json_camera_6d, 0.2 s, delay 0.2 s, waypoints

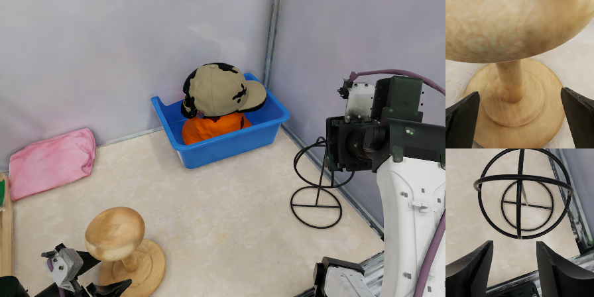R 247 22 634, -6 -3 100, 100 -7 5, 45. L -239 261 652, 67 -43 60, 74 46 -49, 84. Camera 736, -1 -71 -70
{"right": {"position": [0.247, 0.022, 0.634], "rotation": [-0.064, -0.997, -0.035, 0.996, -0.065, 0.053], "gripper": 0.045}, "left": {"position": [-0.239, 0.261, 0.652], "rotation": [0.067, -0.773, -0.631, 0.742, 0.462, -0.487], "gripper": 0.084}}

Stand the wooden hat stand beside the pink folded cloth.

{"right": {"position": [0.247, 0.025, 0.688], "rotation": [-0.042, -0.998, -0.035, 0.999, -0.043, 0.028], "gripper": 0.038}, "left": {"position": [-0.219, 0.239, 0.681], "rotation": [0.055, -0.778, -0.626, 0.771, 0.431, -0.468], "gripper": 0.058}}
